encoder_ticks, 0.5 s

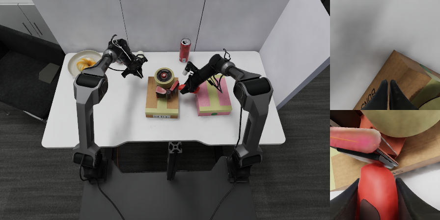R joints 15 116 -78 45 60 -77, 355 -86 105, -8 61 -79, 89 -31 -33, 33. L joints -15 127 -105 -19 67 -36, 443 133 98, 1 -33 -94, 51 -81 29, 0. Camera -187 14 934, 46 -1 -89, 0 -100 1
2215,3365,1163,2555,2727,1174,33,1872,3491,852,1827,2812,1633,0

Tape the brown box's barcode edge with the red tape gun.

2206,3394,1143,2574,2796,1103,0,1872,3491,852,1827,2812,1633,0
